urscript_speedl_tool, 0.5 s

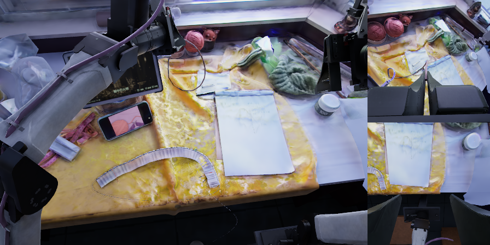R 335 400 319, -7 86 50, 99 2 12, 87. L 2 442 492, 55 37 75, 81 -44 -38, 3. Camera 711, 2 87 49, 100 -2 0

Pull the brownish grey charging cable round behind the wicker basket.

speedl(in_tool([0.000, 0.000, 0.000, 0.00, 0.00, 0.00]), a=5) # right
rq_move(0) # right
speedl(in_tool([0.120, -0.081, 0.019, 0.08, 0.27, -0.32]), a=5) # left
rq_move(255) # left
